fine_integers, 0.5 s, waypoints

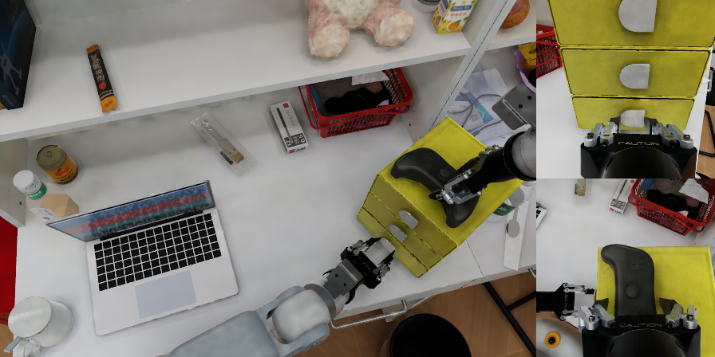R 440 -306 248, 29 15 -95, 47 -88 0, 78. L 407 -234 42, 43 -77 -47, -88 -48 0, 37. Camera 175 73 922, 45 -10 -89, -21 -98 0
44045,-30628,24793,-29302,-7404,-4894,7846,40694,-23352,4225,19962,-11815,12053,3747

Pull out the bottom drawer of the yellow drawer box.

45601,-29545,23714,-28527,-7229,-6928,8128,40693,-23352,4226,19975,-11816,12051,0
